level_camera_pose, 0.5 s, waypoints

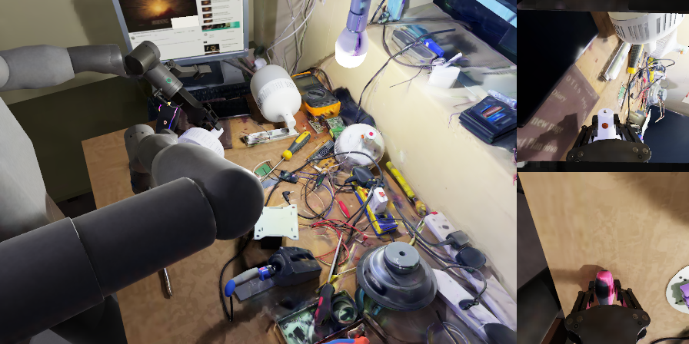R -261 797 463, -17 98 -3, 91 17 38, 34. L -119 762 730, 69 65 -33, 61 -76 -23, 27. Camera 825, 0 80 61, 100 0 0
R435699366483598497591517538034 L470690433569565467561424477027

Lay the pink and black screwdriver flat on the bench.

R435699366483598497591517538049 L470690432569565467561424477000
